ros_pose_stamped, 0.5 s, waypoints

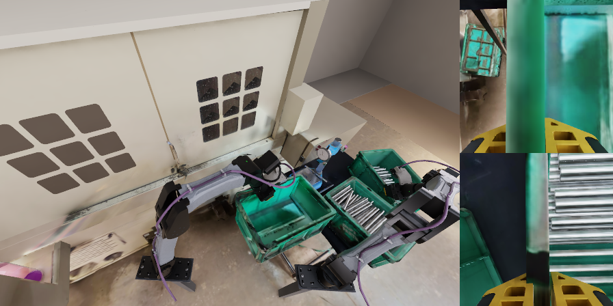R 333 -650 128, 49 8 -87, 16 -99 0, 8. L 253 -83 192, 13 -44 -89, -89 -45 9, 8. Camera -123 56 858, 66 3 -75, 5 -100 1
right_pose: {position: {x: 0.3325, y: -0.6499, z: 0.1279}, orientation: {x: -0.963, y: -0.078, z: -0.257, w: 0.022}}
right_gripper: {position: 0.0081}
left_pose: {position: {x: 0.2525, y: -0.0833, z: 0.1923}, orientation: {x: 0.834, y: -0.500, z: 0.172, w: 0.159}}
left_gripper: {position: 0.0079}

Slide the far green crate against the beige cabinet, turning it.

right_pose: {position: {x: 0.3767, y: -0.6430, z: 0.1624}, orientation: {x: -0.953, y: -0.047, z: -0.301, w: -0.004}}
right_gripper: {position: 0.0003}
left_pose: {position: {x: 0.2525, y: -0.0833, z: 0.1923}, orientation: {x: 0.834, y: -0.500, z: 0.171, w: 0.159}}
left_gripper: {position: 0.0000}
